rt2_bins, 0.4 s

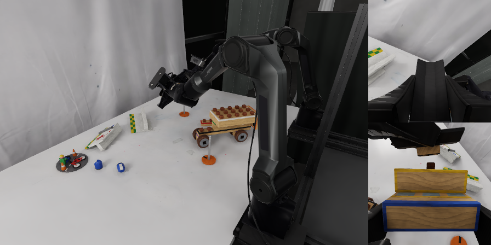R 450 -26 179, 33 72 -61, 93 -36 9, 95. L 473 63 215, 78 -59 -18, -30 -62 72, 43. Camera -47 715 497, 50 -73 -47, -83 -56 0

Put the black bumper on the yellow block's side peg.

0 128 128 128 128 128 128 117 126 121 123 128 128 128 255
